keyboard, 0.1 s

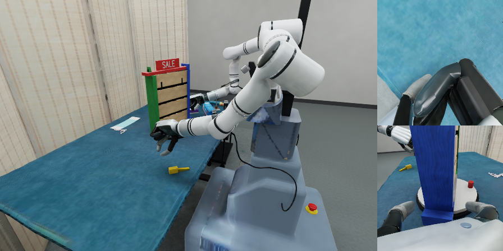R -1 387 1160, -48 25 -84, -86 5 51, 81, tips -5 76 140, -13 145 153, -15 87 76, -34 79 72, -51 80 66. L -110 390 636, -33 94 -13, -46 -4 88, 29, tips 2 92 123, 21 121 149, 21 87 84, 37 78 73, 54 80 67. Camera 486, 0 40 92, 100 1 0

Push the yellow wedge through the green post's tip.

R> z5 L> d4 f4 e1 l1 z7
